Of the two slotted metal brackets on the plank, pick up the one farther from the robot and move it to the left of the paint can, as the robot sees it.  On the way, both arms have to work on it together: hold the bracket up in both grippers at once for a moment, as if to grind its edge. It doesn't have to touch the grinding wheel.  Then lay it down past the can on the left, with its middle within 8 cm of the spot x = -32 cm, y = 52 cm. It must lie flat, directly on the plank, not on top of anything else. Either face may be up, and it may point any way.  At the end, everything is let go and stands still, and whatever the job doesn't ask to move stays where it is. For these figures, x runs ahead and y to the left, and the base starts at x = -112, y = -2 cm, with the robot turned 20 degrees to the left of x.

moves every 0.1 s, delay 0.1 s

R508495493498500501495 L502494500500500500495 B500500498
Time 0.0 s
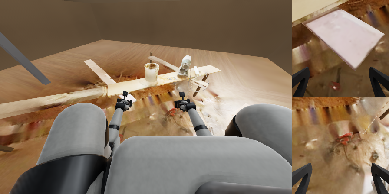C546 R587660379513568573598480502089e576605262 L449660380490566574598519496089e457606263

R517492484496501502495 L506488499500501500495
R533484473492502504486 L511473499501504498486
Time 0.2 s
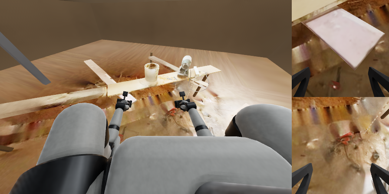C546 R589656378511568572598482502085e578605261 L450658380490567574598519496084e456606262

R541484462487503506489 L515463498501506495489
R544480460486502506484 L518457497500508494484
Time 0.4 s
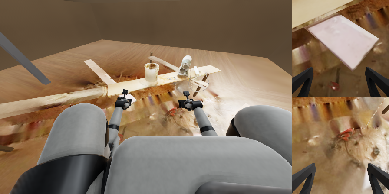C546 R597653370509575565599487501073e583604258 L452650380495566575599516493073e455606261

R541478462486502506489 L519456496500508494490
R541479461486502506484 L518457496500508495485
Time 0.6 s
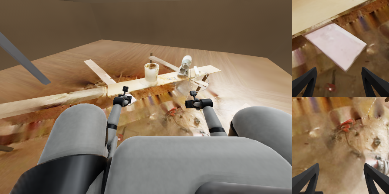C546 R605648362506581558600492501062e589602255 L457641379502566575599511488062e453605261

R540479462486502507490 L516458497500507495490
R533484469490501505490 L511469498500505497490
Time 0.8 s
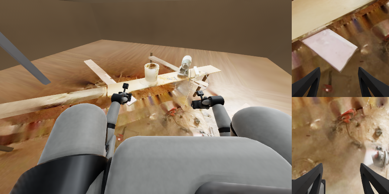C546 R613644355502587549600498500051e595598253 L460633378508567574598507483051e451604261

R525486478494501502495 L507479500501503499495
R511494487497500501500 L505492499
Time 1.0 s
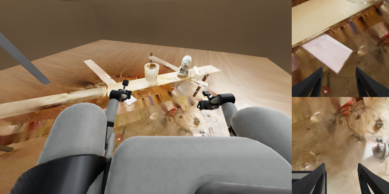C546 R619640351501589546600499499046e599596252 L461627379509565575598507482046e450604262

R504501493 L503499498
R499503497 L502500499
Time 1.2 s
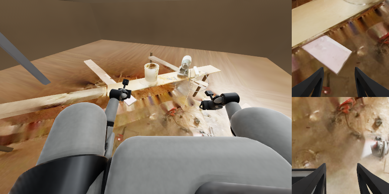C546 R620640349501589545600499499046e600595251 L461627379509565575598507482046e450604262

R500501498 L502500499
L502501498
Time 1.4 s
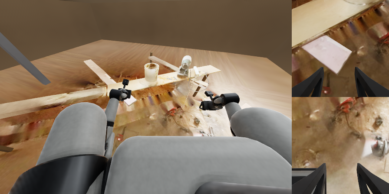C546 R620640349501589545600499499046e600595251 L461627379510566575598507481046e450604262

L502500499
L502500499
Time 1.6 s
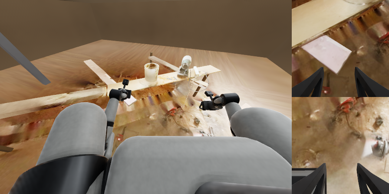C546 R619640349501589545600500499046e600595251 L461627379510566575598507481046e450604262

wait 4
B505499502
B510497504
B514496504
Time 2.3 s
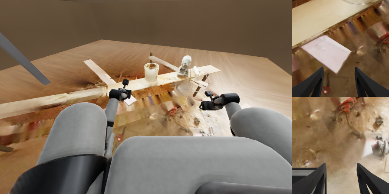C546 R619641349501589545600500499046e600595251 L461627378510566575598507481046e450604262

B517495504
B518495505
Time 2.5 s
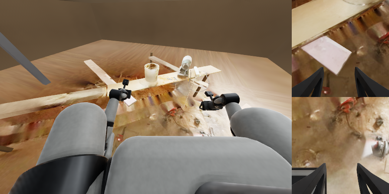C546 R619641349501589545600500499046e600595251 L461627378510566575598507481046e450604262

B518495505
B518495505
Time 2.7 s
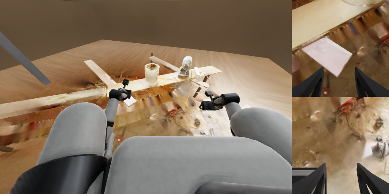C546 R620641349501589545600500499046e600595251 L461627378510566575598507481046e450604262

B518495505
B518494505
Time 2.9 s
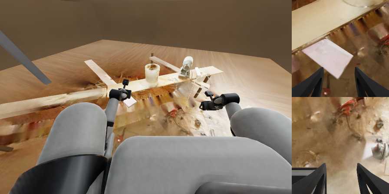C546 R620641349501589545600500499046e600595251 L461627378510566575598507481046e450604262

B519494505
B519494505
